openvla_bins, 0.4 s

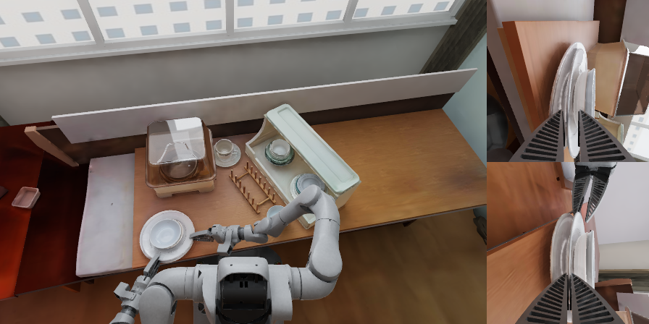R -240 356 1388, -95 13 29, -31 -65 -70, 2. L -386 439 1323, 23 -57 79, 0 -81 -59, 22. Camera 1414, 3 -55 -84

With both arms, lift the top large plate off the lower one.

128 128 128 128 128 128 0 128 127 128 127 127 128 0
